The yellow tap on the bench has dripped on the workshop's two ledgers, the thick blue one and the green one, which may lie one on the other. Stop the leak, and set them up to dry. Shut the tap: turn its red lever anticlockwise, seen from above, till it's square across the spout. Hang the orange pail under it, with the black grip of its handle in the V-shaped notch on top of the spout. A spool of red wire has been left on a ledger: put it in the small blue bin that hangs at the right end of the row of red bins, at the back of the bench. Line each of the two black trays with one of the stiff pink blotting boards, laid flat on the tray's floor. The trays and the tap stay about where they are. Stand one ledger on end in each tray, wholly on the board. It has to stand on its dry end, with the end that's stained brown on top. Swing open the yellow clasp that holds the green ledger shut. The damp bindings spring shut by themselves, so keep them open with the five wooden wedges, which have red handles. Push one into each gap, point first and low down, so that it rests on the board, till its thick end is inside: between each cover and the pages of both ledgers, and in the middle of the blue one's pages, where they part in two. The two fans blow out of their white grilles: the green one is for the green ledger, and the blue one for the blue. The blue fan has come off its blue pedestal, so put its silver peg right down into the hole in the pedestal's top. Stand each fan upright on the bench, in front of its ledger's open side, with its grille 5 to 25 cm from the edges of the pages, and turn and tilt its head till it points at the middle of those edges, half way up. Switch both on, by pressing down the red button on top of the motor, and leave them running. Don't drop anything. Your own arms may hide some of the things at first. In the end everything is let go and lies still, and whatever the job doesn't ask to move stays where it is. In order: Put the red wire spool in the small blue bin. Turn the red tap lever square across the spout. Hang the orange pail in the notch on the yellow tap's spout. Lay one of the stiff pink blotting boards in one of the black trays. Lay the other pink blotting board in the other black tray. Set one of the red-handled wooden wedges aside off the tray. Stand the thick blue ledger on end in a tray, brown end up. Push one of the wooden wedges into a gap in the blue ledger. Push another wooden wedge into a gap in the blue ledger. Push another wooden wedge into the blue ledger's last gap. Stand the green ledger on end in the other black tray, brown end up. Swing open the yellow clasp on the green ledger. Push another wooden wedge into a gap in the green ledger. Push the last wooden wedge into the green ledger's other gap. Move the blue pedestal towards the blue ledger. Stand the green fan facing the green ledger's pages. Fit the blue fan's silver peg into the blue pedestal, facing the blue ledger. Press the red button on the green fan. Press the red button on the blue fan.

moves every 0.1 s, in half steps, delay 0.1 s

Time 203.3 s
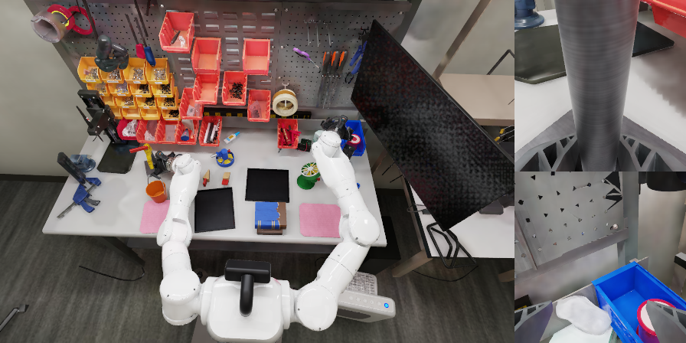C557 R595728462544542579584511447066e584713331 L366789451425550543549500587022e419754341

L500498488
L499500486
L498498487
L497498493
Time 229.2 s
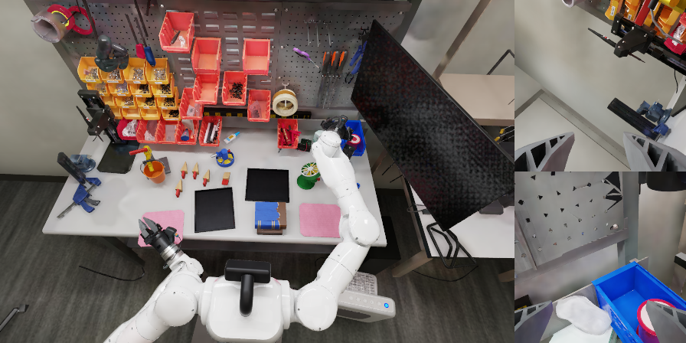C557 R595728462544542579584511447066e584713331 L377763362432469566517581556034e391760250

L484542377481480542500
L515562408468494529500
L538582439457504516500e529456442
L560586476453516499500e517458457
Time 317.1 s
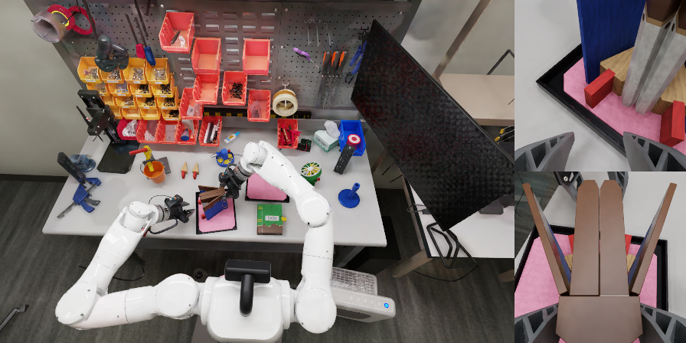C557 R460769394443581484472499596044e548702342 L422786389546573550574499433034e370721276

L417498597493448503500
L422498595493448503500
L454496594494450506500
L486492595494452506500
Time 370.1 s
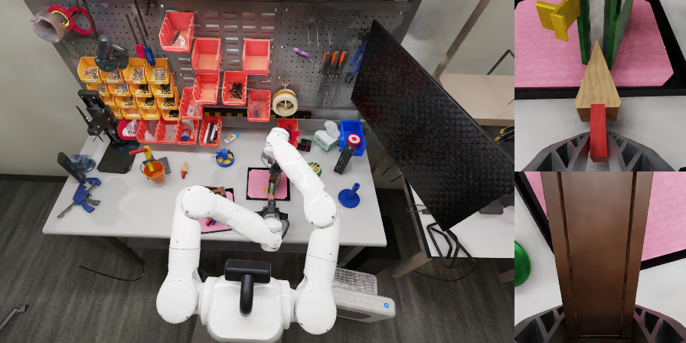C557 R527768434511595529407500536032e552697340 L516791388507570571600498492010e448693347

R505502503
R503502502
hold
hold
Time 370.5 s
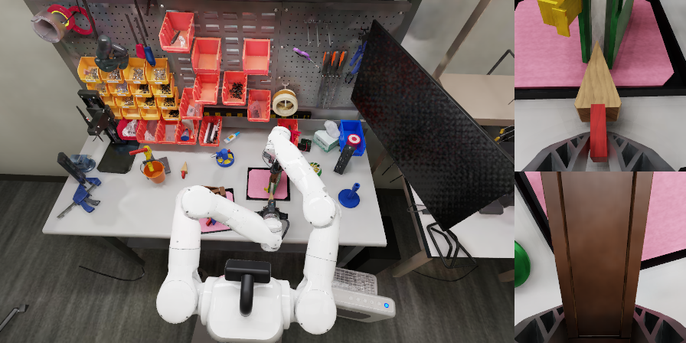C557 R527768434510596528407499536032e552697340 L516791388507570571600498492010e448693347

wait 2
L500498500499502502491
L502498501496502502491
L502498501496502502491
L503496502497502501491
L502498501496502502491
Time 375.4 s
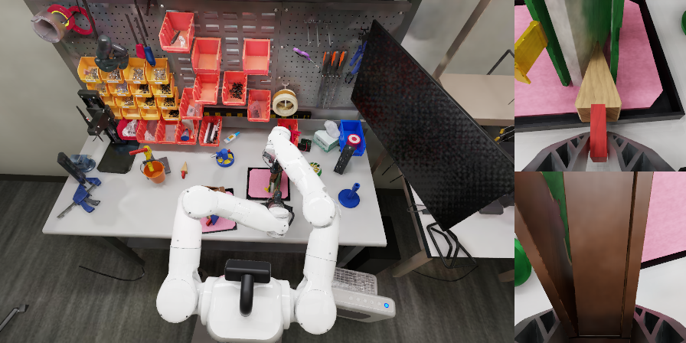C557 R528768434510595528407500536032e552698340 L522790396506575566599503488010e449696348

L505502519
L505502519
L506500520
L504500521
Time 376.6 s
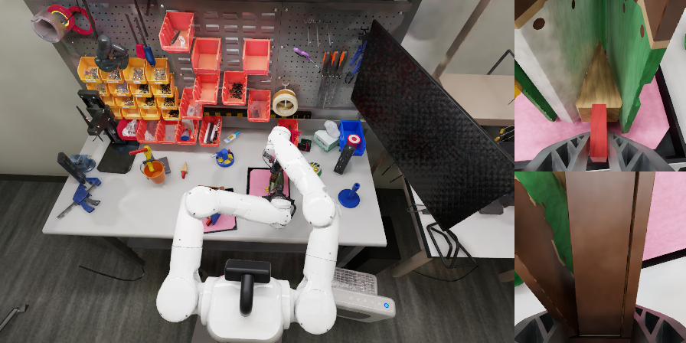C557 R528768435510595528407500536032e552698340 L524791405506575566599503488010e450700350

L498514503
L498512503
L497508501497500501514
L496506500497500501513
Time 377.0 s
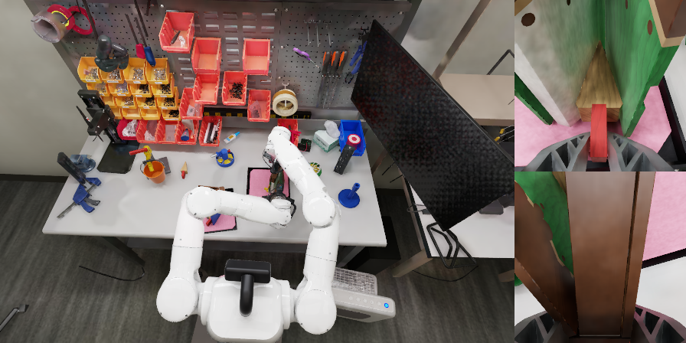C557 R528768435510595528407500536032e552698340 L525792406506575566599502488010e451701350

L496504500499498502510
L494504499
L495506497
L496504500
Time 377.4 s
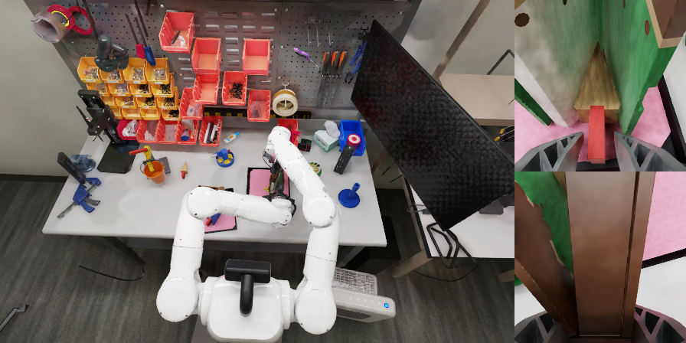C557 R528768435510595528407500536032e552698340 L525793406506575566599503488021e451701350

L496502500
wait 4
L498482485
L497464467
L487442459507496493513
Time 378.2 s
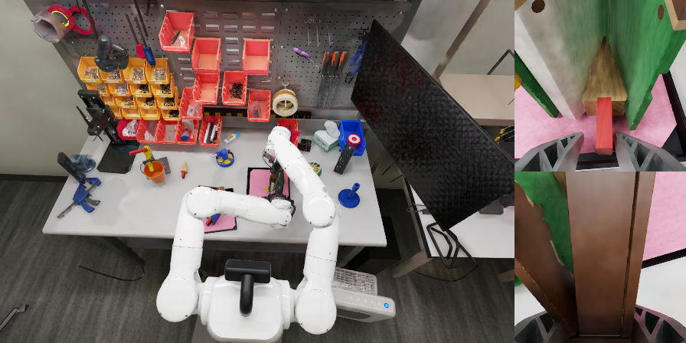C557 R528768435510595528407500536032e552698340 L523792404505576565599504489021e450699349

L471432459515490488513
L448426459523480481508
L437422461529474476500
L420422469532474475500
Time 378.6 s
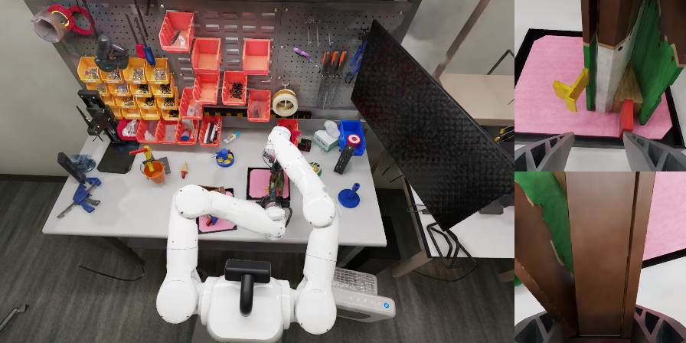C557 R528768435510595528407500536032e552698340 L517780397504568573600495499034e445693347

L408422478531474477500e470426458
L394428500526476481500e454428453
L389428521525478482500
L384440539518482485500
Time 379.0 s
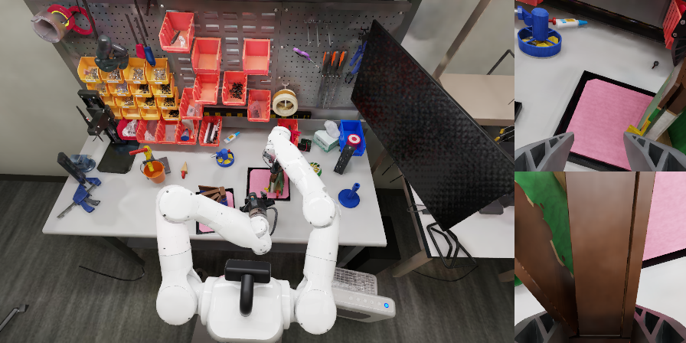C557 R528768435510595528407500536032e552698340 L499765393499551586596477516034e437680340

L385452549511486490500
L385460561507488493500
L388466567504490493500
L385472568503490495500
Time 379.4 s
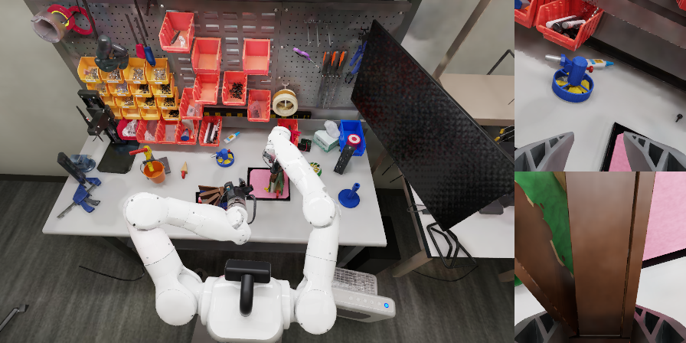C557 R528768435510595528407500536032e552698340 L474754405493543590591466523034e414679332

L384474570502490497500
L381478570499492497500
L380480572499494497500e416548446
L379484571499494497500
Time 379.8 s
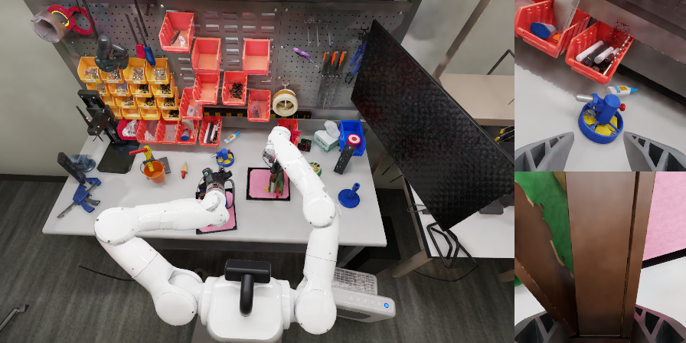C557 R528768435510595528407500536032e552698340 L454750417490544589590465527034e396684323

L380488569497494498500
L376496567494496501500
L375500566495498504500
L384536543491500511500
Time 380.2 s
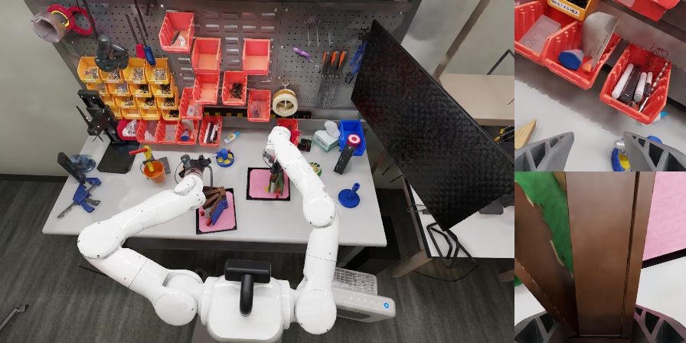C557 R528768435510595528407500536032e552698340 L431749431489546588590466529034e384693314

L395564522488504516500
L428598486484510523500
L451618461484512526500
L479622447483514524500
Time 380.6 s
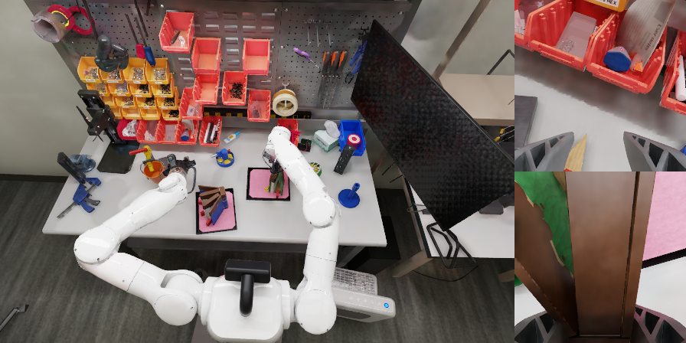C557 R528768435510595528407500536032e552698340 L410762435486552584595482527034e380699310

L487618445484512523500
L495588459488510516500
L497568467490508513500
L498530485496504507500
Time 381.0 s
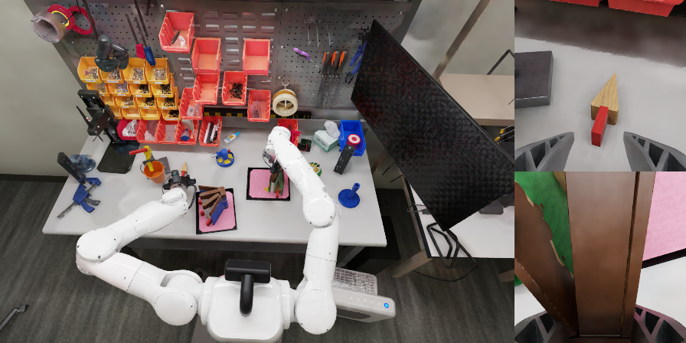C557 R528768435510595528407500536032e552698340 L407782426484558580598498520034e379702310

L503512492
hold
hold
hold
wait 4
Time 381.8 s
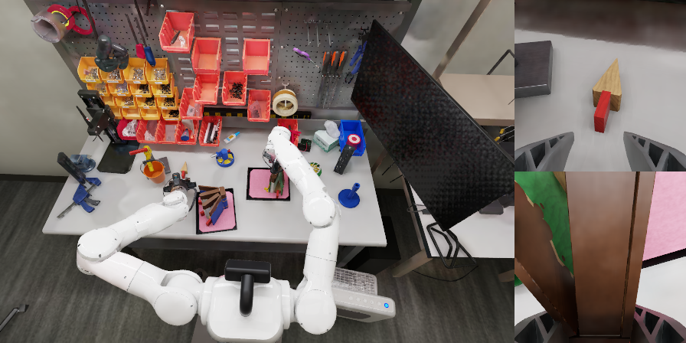C557 R528768435510595528407500536032e552698340 L407785424484559579598500519034e379702311

L497512517
L496526533
L489536545
L488540549
L488534542
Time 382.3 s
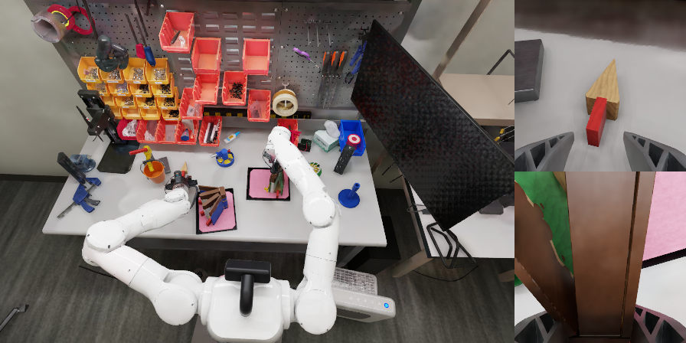C557 R528768435510595528407500536032e552698340 L407790431485558580598500519034e382702317

L490526531
L493512515500500500465
L494502506500500500465
L496500502500500500479
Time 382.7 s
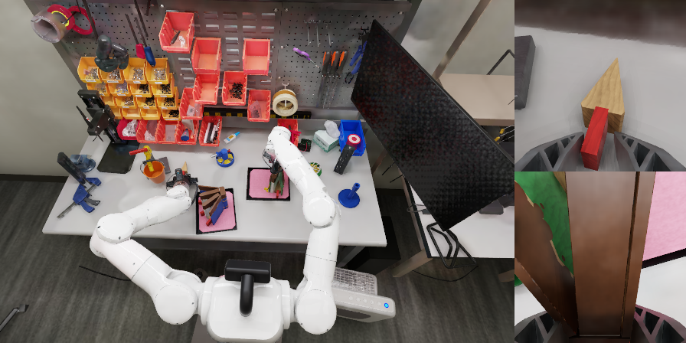C557 R528768435510595528407500536032e552698340 L406794436485559580598500519015e386703323

L494500501500500500491
L496500500500500500491
L496498500500500500491
L496500500
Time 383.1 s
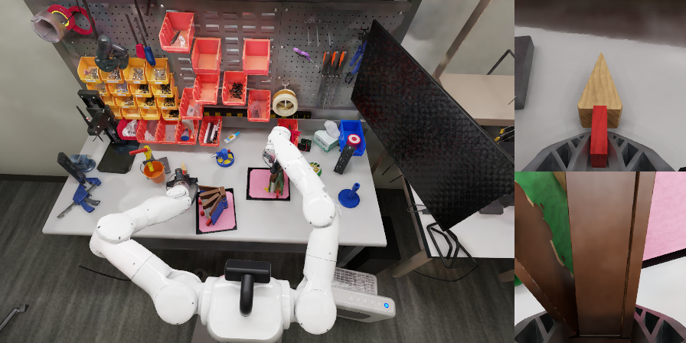C557 R528768435510595528407500536032e552698340 L406794436485559580598500518010e386703322

hold
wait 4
L500476500
L500454500
L524426491494498499491
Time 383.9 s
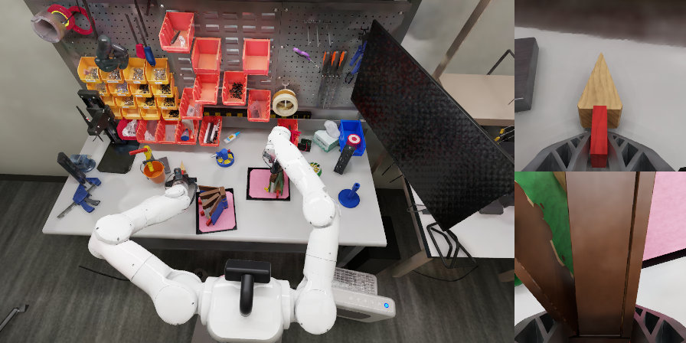C557 R528768435510595528407500536032e552698340 L405792436485559579598501518010e385701321

L545412481487496499491
L576396476484500499491
L592396470482500498491
L601408462487504499491
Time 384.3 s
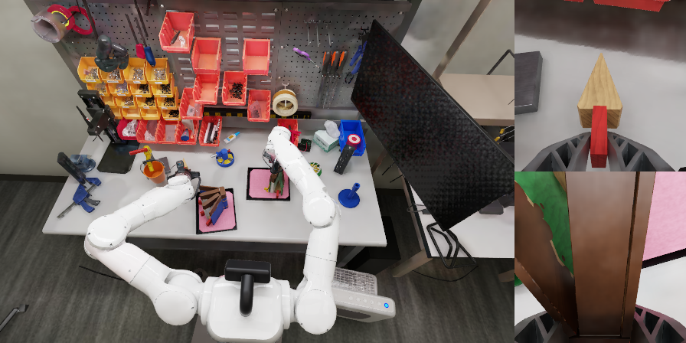C557 R528768435510595528407500536032e552698340 L413777430482569570598503522010e386694318

L607418456491508499491
L611434446496512500491
L612438444501514498491
L612446440499514497491
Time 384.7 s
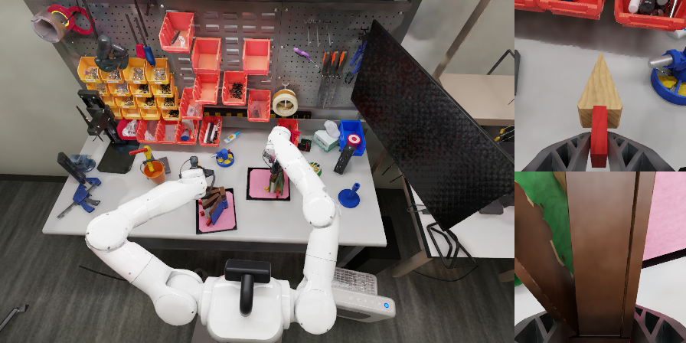C557 R528768435510595528407500536032e552698340 L434762420486573567598503517010e391685318

L612444440499516497491
L612448440499516497491e522476502
L611454439497516498491e525480509
L612488433495518497491
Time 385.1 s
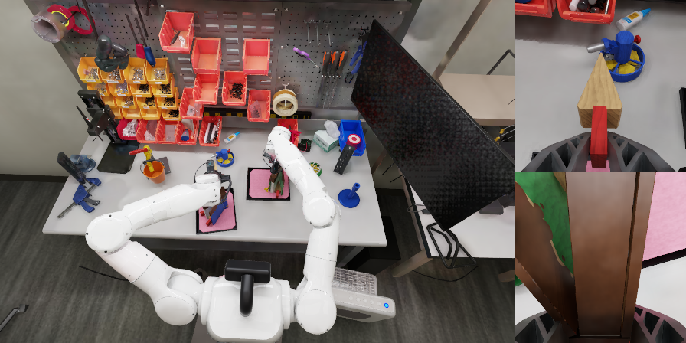C557 R528768435510595528407500536032e552698340 L452753410493574567600501510010e395679317

L610522429495518497491
L584562418493516500491
L565578411492512505491e522520544
L549592406492510505491e521532553
